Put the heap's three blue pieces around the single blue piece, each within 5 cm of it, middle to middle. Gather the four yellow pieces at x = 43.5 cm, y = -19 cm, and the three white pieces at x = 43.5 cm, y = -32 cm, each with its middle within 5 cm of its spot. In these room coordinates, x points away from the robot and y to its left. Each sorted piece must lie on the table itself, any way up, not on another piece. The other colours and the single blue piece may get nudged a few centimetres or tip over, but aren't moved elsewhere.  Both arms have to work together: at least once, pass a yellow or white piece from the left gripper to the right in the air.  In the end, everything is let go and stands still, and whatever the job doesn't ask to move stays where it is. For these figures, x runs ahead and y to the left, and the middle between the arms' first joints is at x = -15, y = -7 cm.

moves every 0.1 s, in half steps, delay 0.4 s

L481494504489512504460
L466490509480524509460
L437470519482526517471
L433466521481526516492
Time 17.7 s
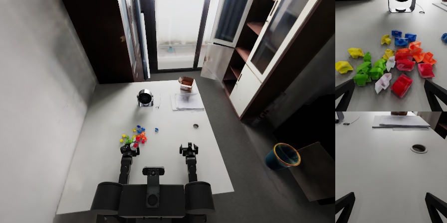C551 R544776386500536593600498501099e555773265 L428776386501537593600502499099e415772266

L445474516480526514500
L440482517479526515500
L438488518476526514500
L435488520476524514500
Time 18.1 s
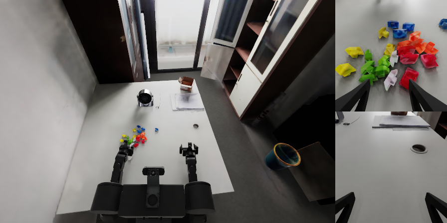C551 R544776386500536593600498501099e555773265 L423775386514551585598505481055e402768271

L441488518475524512500
L445494514475526512500
L444494515475526512500
L439494515473524513500
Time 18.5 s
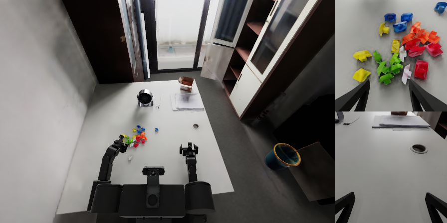C551 R544776386500536593600498501099e555773265 L414771388526566570591508459056e384759281

L441498518473524513500
L448504519477520511500
L460510514483512507500e469440542
L478520510490506503500e477458525
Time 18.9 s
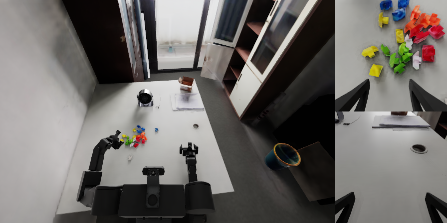C551 R544776386500536593600498501099e555773265 L405768390533579551580506440056e372746292

L484528505491502505500
L497528506494500501500
L501522506
L502520508497502499500e498490513
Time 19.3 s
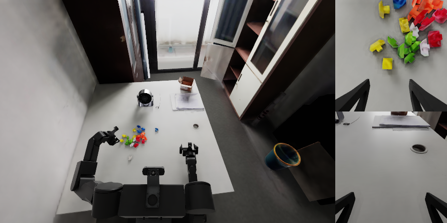C551 R544776386500536593600498501099e555773265 L398767393533587536570503429056e366735302

L508522509e500490516
L501522506497504502500
L498518504
L498510504
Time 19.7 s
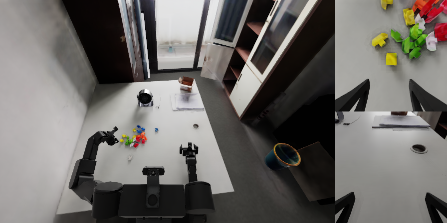C551 R544776386500536593600498501099e555773265 L396770394532588534570501429056e364732304

L498506501
L501506502
L501506502
L501506502
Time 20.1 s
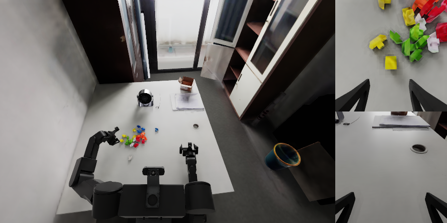C551 R544776386500536593600498501099e555773265 L396773395533589532569501427056e365731306

L501504502
hold
hold
hold
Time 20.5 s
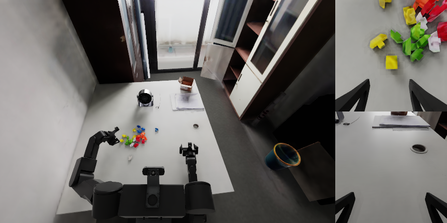C551 R544776386500536593600498501099e555773265 L396773396533589532569501427056e365731306

hold
hold
hold
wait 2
L510518506500498500488
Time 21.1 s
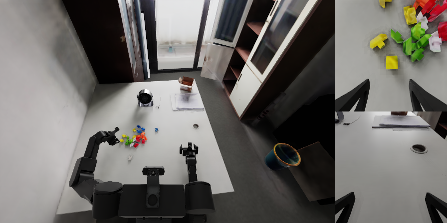C551 R544776386500536593600498501099e555773265 L396774396533589532569501427056e365731306

L517534513498496501488
L521530508496498498493
L516528507
L505522509
L507526508
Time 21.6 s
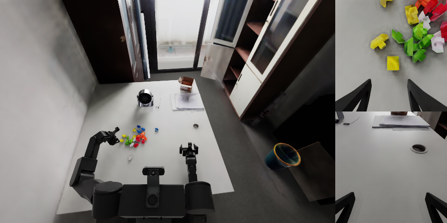C551 R544776386500536593600498501099e555773265 L397776397532589532569502428047e365732306

L510524506
L506514503
L502508503
L501510506
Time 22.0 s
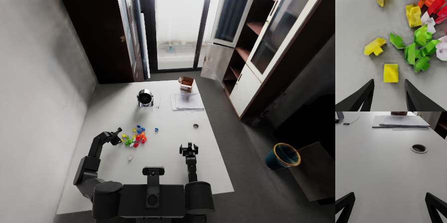C551 R544776386500536593600498501099e555773265 L400781398532589532570501428043e368734309

L504512507
L505514504
L504512502
L502510503
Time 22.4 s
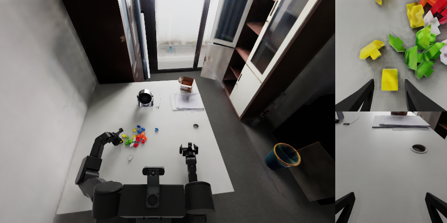C551 R544776386500536593600498501099e555773265 L401784400532589532570500428043e370736310

L501506502
hold
hold
hold
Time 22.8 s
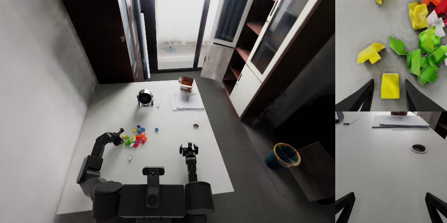C551 R544776386500536593600498501099e555773265 L402787400532589532570500428043e371736311

L500500500500500500473
L500500500500500500473
L500500500500500500485
hold
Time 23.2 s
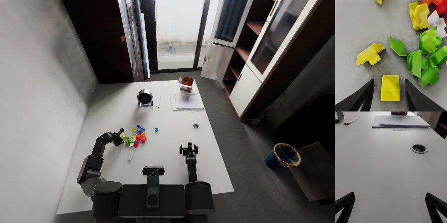C551 R544776386500536593600498501099e555773265 L402787401532589532570500429043e371736311

hold
hold
L499484505500500500506
L497468511
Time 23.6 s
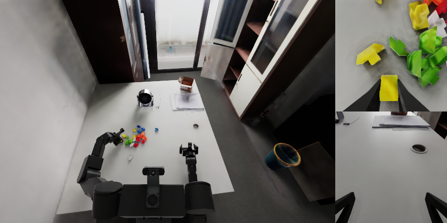C551 R544776386500536593600498501099e555773265 L402787401532589532570500429021e371736312

L489436502
L478412485
L476434486505502501500
L476466495506500503500
L495494496
L500498496
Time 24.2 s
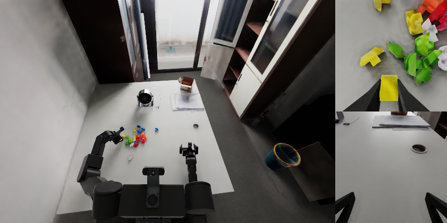C551 R544776386500536593600498501099e555773265 L403781401533590529569498428021e371735312

L500498496
L500498496
L500498496
hold
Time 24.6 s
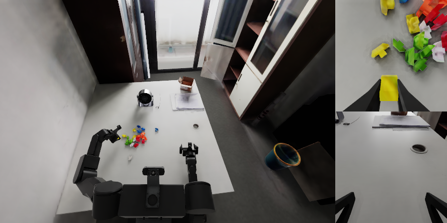C551 R544776386500536593600498501099e555773265 L399774400532589531569501428021e368732310

hold
hold
hold
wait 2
L529500506502500499500
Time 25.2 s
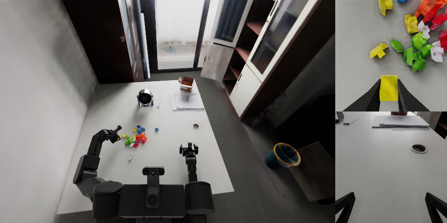C551 R544776386500536593600498501099e555773265 L400774400532589531569501428022e368733310

L557500511503498498500
L582500512
L593504513502504496500
L584502513
L579504512503502498500
L584502513e528512523
L586502512503504498500e530510527
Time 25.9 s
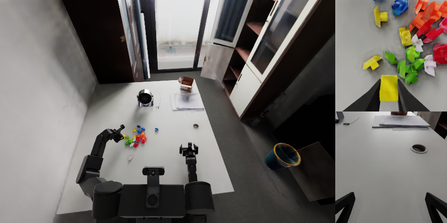C551 R544776386500536593600498501099e555773265 L409774402533588534571500430022e371736312

L583500511
L585488522506502499500
L588486523508502498500
L587490518506502499500
